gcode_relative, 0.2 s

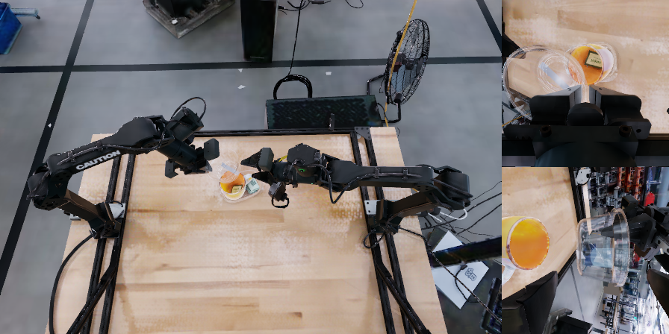R 114 -24 242, 24 91 -35, 8 34 94, 79. L 127 103 215, -7 -51 -86, -14 86 -50, 7. Camera -211 -28 996, 40 0 -91, -2 -100 -1

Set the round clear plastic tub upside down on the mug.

T1 G91 G1 X0.0 Y0.0 Z0.0 A0.0 B0.0 C0.0 S79.8
T2 G91 G1 X0.2 Y0.1 Z-1.4 A0.1 B0.0 C0.4 S0.0
